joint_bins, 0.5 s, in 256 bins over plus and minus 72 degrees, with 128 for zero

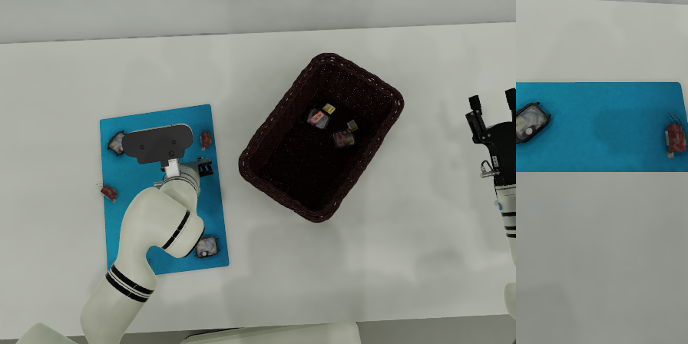R joints 12 114 -40 -15 132 84 -144, 419 -406 195, 97 8 21, 10 -99 -10, 60. L joints -31 -128 112 80 3 -74 -47, 421 108 60, 50 1 -86, 1 -100 0, 35. Camera 158 14 912, 26 -3 -96, -13 -99 0

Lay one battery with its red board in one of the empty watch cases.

128 128 128 128 128 128 128 255 118 134 134 118 120 132 116 145
